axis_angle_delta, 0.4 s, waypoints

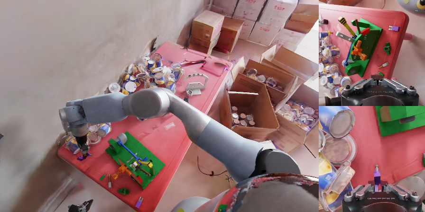R 648 -8 39, -1 29 -96, -93 36 12, 14. L 410 102 199, 22 -61 -76, -26 72 -65, 0. Camera 149 61 906, 34 -50 -80, -82 -57 0

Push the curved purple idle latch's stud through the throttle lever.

right position: -2.4 -2.5 4.8; rotation: 0.71 0.69 -0.15 0.4; gripper: 0.0
left position: -0.1 -0.2 0.1; rotation: 0.00 -0.53 -0.85 0.3
